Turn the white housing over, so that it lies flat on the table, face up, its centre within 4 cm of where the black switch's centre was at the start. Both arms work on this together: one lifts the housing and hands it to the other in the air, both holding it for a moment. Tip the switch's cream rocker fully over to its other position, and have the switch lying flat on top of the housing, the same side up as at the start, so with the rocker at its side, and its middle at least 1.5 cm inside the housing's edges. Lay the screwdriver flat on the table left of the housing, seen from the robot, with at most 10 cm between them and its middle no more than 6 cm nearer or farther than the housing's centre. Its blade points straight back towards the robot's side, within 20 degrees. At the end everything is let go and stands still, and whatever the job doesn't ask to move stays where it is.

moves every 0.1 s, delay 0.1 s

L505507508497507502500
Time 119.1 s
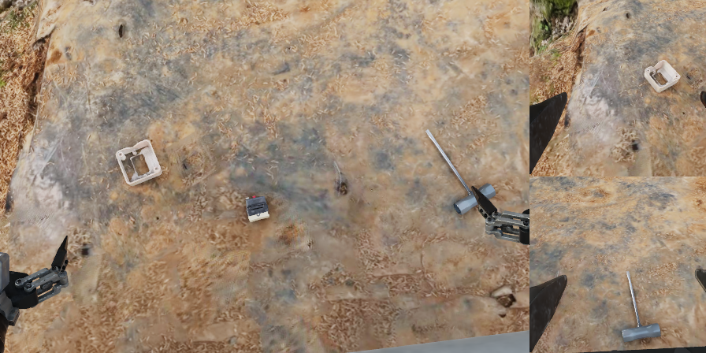C577 R578747310465557574591504540102e626655180 L421748289510558581599499488101e420662149

L510514516495514505500
L510517522494517506500
L512519520493517506500
L511519520493517506500
L512519520494517506500
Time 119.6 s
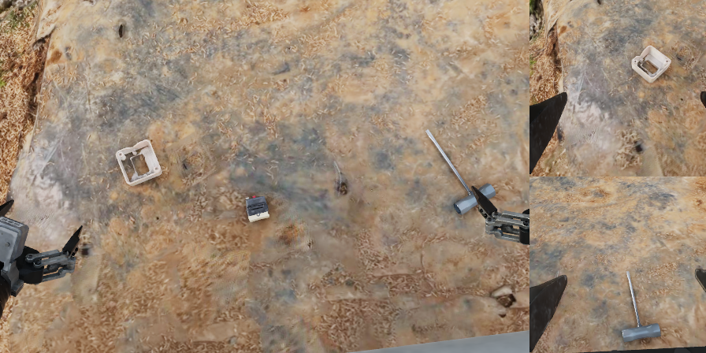C577 R578747310465557574591504540102e626655180 L426755296524567570593505463101e406665162

L511519520494516506500
L511520520493516506500
L511520520493517506500
L510520520494517506500
L510520519494516506500
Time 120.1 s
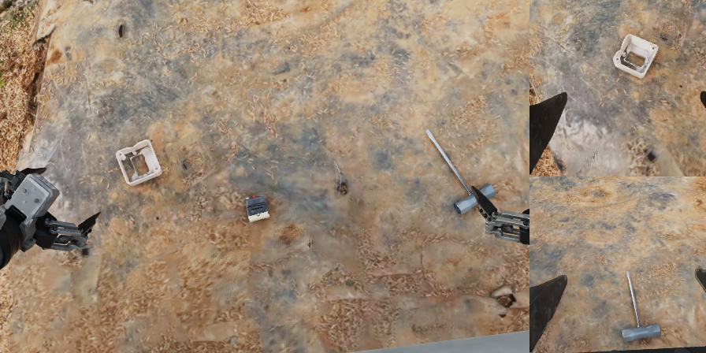C577 R578747310465557574591504540102e626655180 L432765305535578552577507437101e394670184

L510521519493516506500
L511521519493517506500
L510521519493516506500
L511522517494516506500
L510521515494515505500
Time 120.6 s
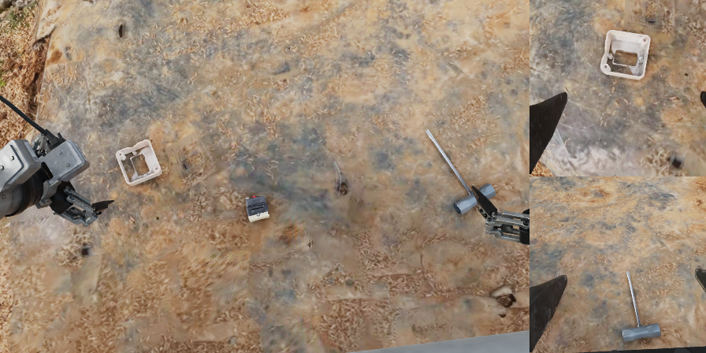C577 R578747310465557574591504540102e626655180 L437775312539587530554505416101e391676207

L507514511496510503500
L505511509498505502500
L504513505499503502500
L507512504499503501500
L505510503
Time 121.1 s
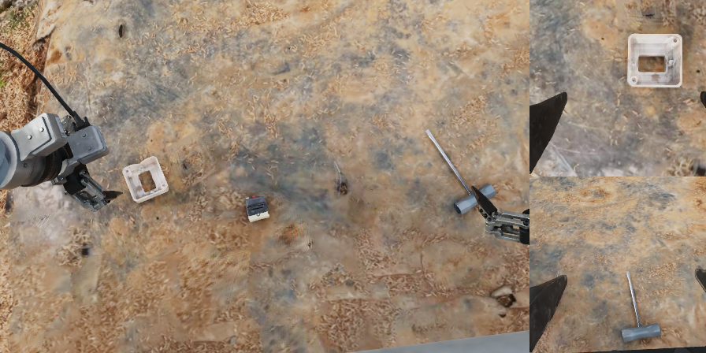C577 R578747310465557574591504540102e626655180 L440782316539590520542503409101e394681220

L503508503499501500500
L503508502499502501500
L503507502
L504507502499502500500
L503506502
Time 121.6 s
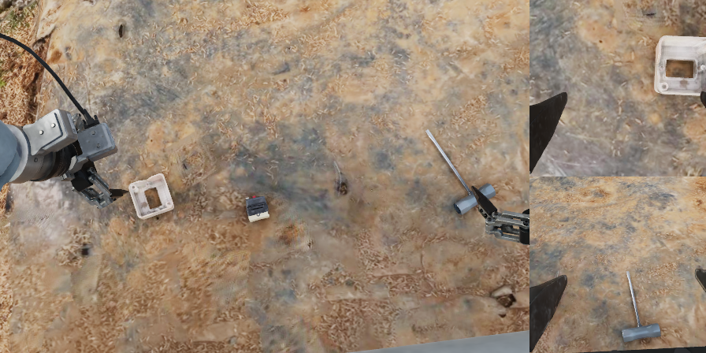C577 R578747310465557574591504540102e626655180 L442786318538591518539502408101e397683224

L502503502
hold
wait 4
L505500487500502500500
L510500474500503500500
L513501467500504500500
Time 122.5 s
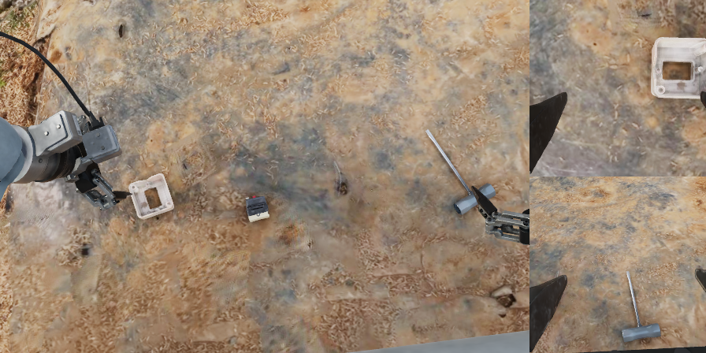C577 R578747310465557574591504540102e626655180 L443787315539591517537501407101e397683224

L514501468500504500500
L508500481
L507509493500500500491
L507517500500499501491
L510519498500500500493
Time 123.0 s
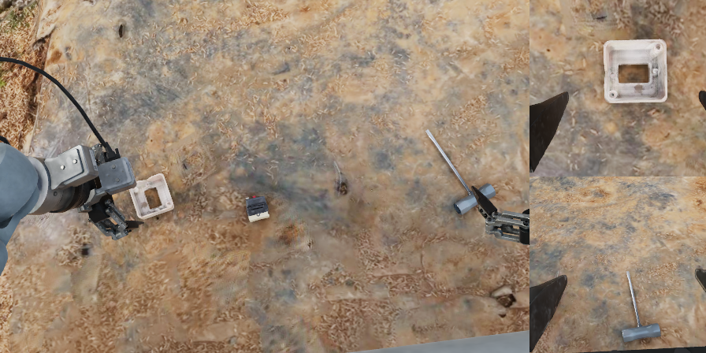C577 R578747310465557574591504540102e626655180 L449790306539591515533502406097e396683217

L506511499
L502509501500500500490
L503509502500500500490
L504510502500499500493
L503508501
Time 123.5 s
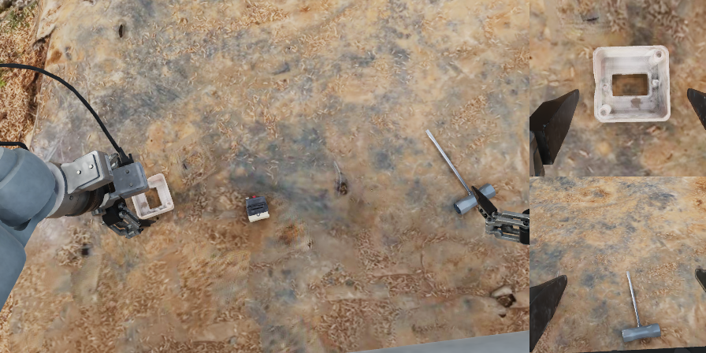C577 R578747310465557574591504540102e626655180 L452796306540591515533501406085e400686219

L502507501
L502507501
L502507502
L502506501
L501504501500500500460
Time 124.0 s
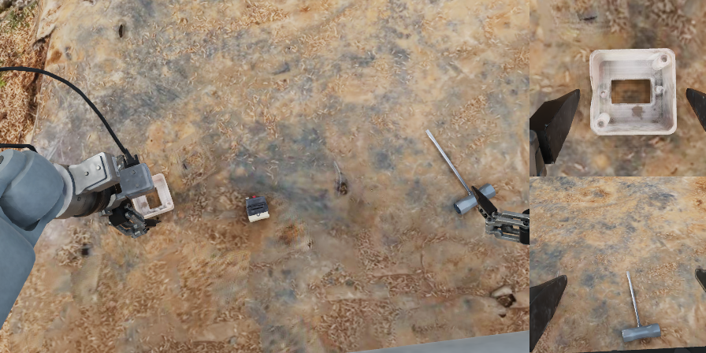C577 R578747310465557574591504540102e626655180 L453799306540591515534501406084e402688220

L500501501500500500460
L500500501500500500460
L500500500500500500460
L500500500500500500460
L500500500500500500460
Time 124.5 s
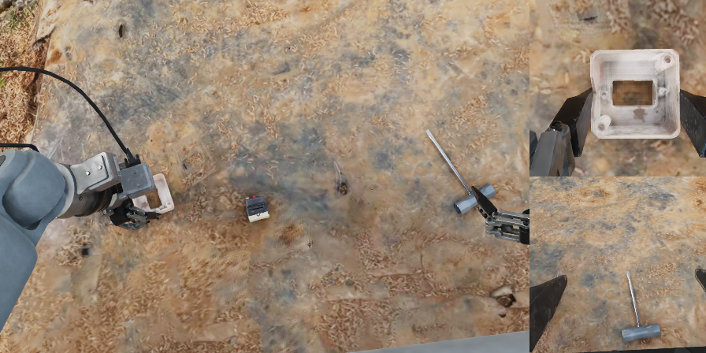C577 R578747310465557574591504540102e626655180 L454800307540591515533501406060e402688220

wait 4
R489500499496500507500 L501486500500500498490
R477499498491501514500 L502471500500499495490
R472498499490501516500 L503463503501497488490
R470496500491500516500 L506464503501497483490
R471497499490500516500 L506468501501497482490
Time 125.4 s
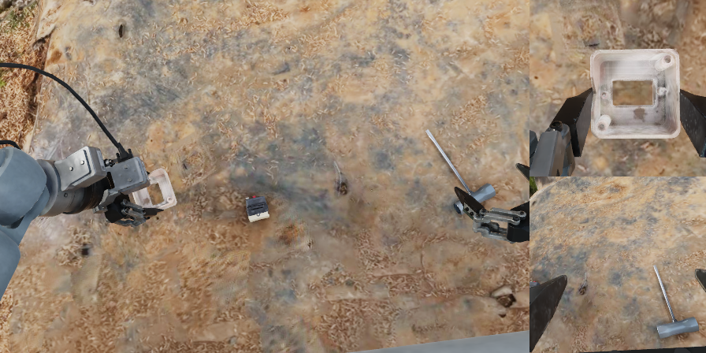C577 R570747308455559567589526537102e626657182 L456789307551585516535497406060e399685217

R472498500490500516500 L506469502501496483490
R472498500490501516500 L508470502501496483490
R473499499490501516500 L511470502500496482490
R472499499490501516500 L513472502500496482490
R473500499490501516500 L516473502501496482490
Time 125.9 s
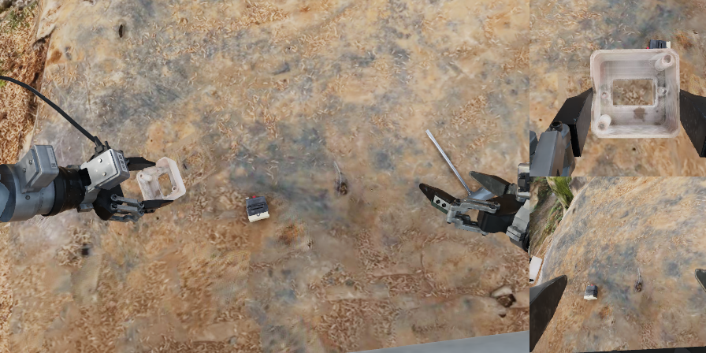C577 R555746307439556556578557527102e625663186 L463772307574564521537488408060e399685213

R472500499490501516500 L518474502501496481490
R472500499490501516500e505510518 L518475502500496481490
R472500500490500516500e509507522 L519476502500496482490
R474502499490500515500 L520477502500496482490
R473501499489501516495 L522477502500496481490
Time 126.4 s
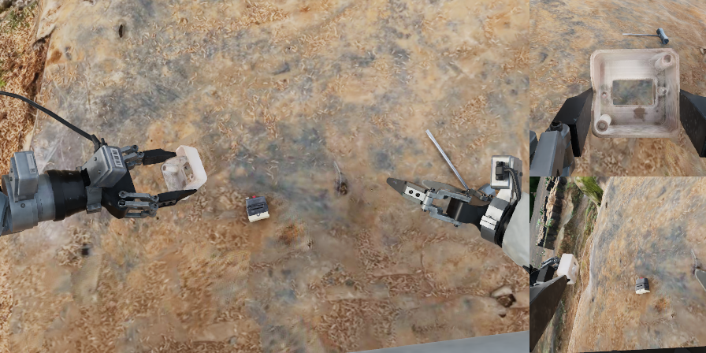C577 R542745306425547547558580513102e626669193 L474758308590535527536477410060e404690211

R472500499489501517495e504510521 L522478503500496481490
R472500501490501516500e508507525 L522480503501496482490e515510503
R473502499490500515500 L523480503501496482490e514509504
R471501498489500516500 L526482500500498482490
R473501500489501516500e497514520 L528482500500498481490
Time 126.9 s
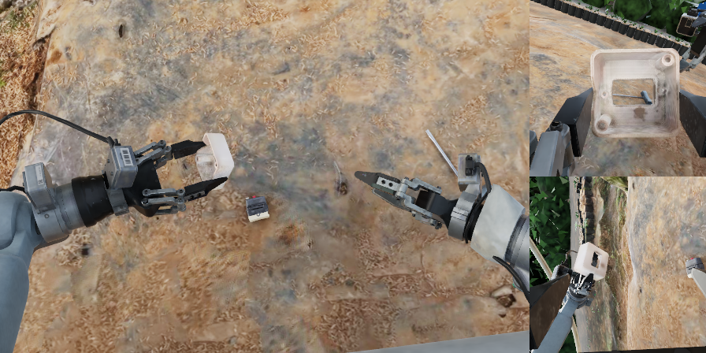C577 R528745305415532540533594494097e625675202 L485746310594503533532468411060e412695212

R473500502490501516500e500511524 L515491502500498489490
R473502500490500516500 L503499502499499497490e497498503
R472501500489500516500 L496500502e488494503
R473501502489501516500e490516520
R484502503494500509500e503505522
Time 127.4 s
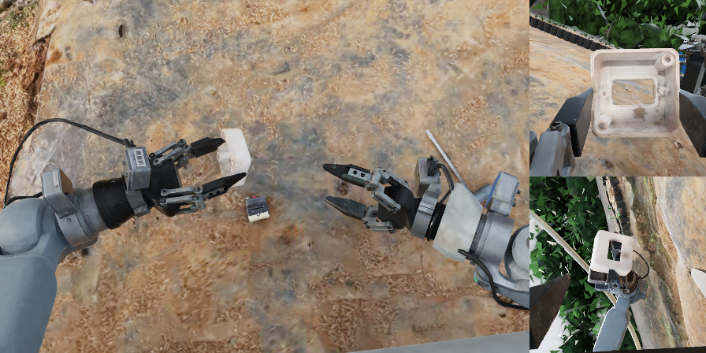C577 R514744305408514537504597475097e620683209 L491742310593491534529464411060e416697214

R486504501495499507500
R485501502494500509500 Le491495503
R482500502494501510500e495508517 Le490494503
R490501502496501506500e505500520
R492503501497499504500
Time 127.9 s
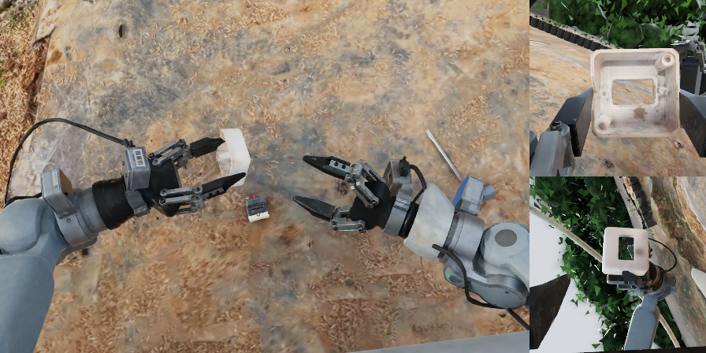C577 R506744306407503538489593465097e618687217 L491742310593491535529464411060e414696215

R492501501497500505500
R491500502497500505500e501502516
R492501502497500504500e505499520 Le492495503
R493502502497499504500 Le491494504
R492501501497500504500 L501501498
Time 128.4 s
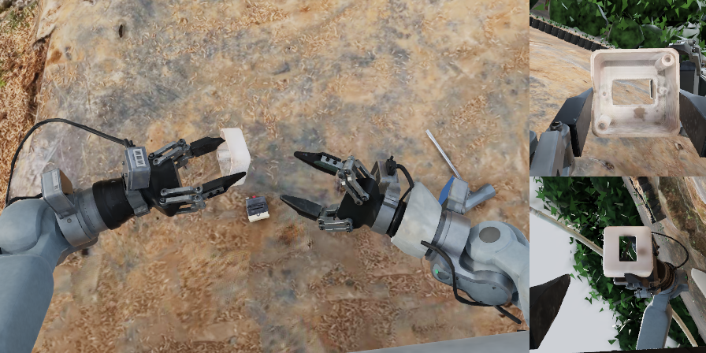C577 R502744307407498537482590460097e618687224 L490742311593490535530464412060e413695216

R494501502497500504500e501500515 L502500499
R496500501e504497515
R499502500
hold
hold
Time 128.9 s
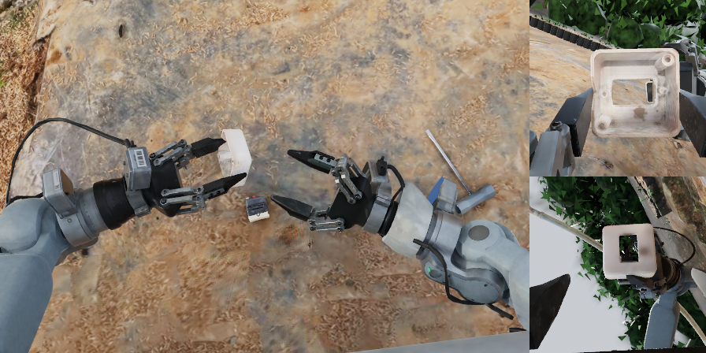C577 R500744307407495537478587457097e618688229 L491742310593491535529464411060e412695216

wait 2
R491501504500501500494
R482501507500501500494
R473499509500500500492e491507517
R473499511500500500495e492506521
R476499508500499500494
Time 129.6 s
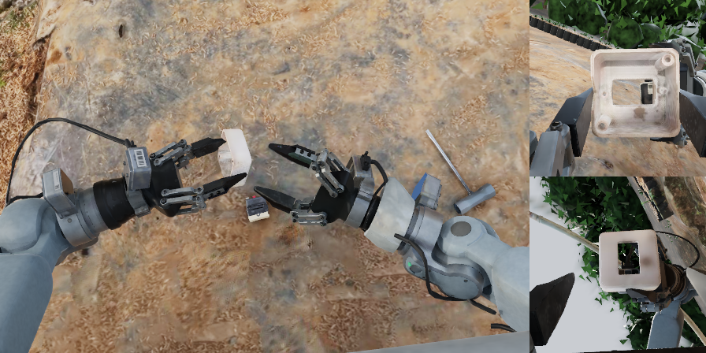C577 R493744311408495539477587457090e615690232 L491742310593491535529464411060e411695216

R481500505 Le493495503
R487500505500500499494 Le492495504
R490500504500500499495e499500514
R493498502500499500460e501498513
R496498499501499501460
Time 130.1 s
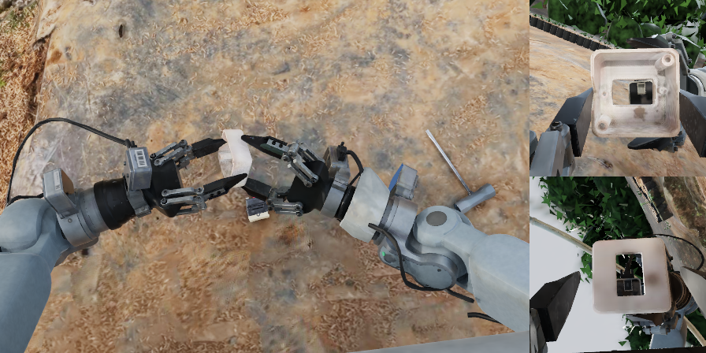C577 R486744313408496539478587457078e612692237 L491742310593491534529464411060e410694218

R499500499500500500460
R499500499500500500460
R499500499500500500460
R499500499500500500460
hold
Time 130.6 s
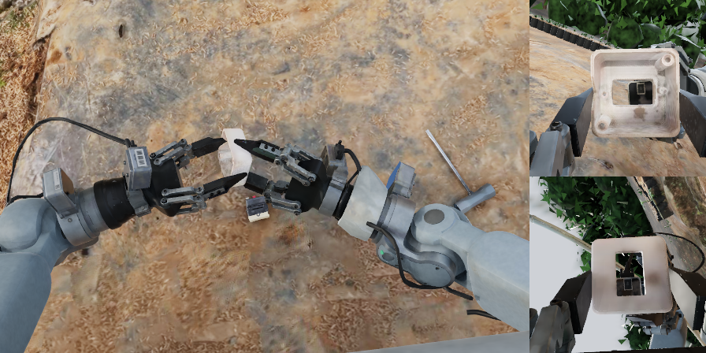C577 R485744313408496538478588457059e612692238 L491742311593491535529464411060e410694218

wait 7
L500500500500499500526
L500500500500499500526
L500500500500500500523
L500499501501500500508
hold
